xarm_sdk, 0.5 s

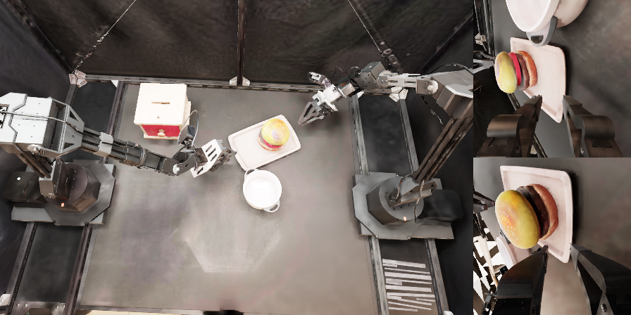R 265 -220 55, -37 70 -61, 28 -54 -79, 23. L 128 17 56, 46 -64 -61, -28 55 -79, 25. Camera -199 -5 871, 37 0 -93, 4 -100 2
right.set_servo_cartesian([264.9, -219.6, 55.2, -127.7, 0.1, 27.5])
right.set_gripper_position(328)
left.set_servo_cartesian([128.4, 16.6, 56.1, -127.8, 4.3, -147.7])
left.set_gripper_position(357)

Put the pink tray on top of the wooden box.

right.set_servo_cartesian([261.1, -213.4, 36.5, -127.6, 0.0, 27.6])
right.set_gripper_position(311)
left.set_servo_cartesian([131.0, 11.0, 39.7, -127.6, 4.1, -147.7])
left.set_gripper_position(349)
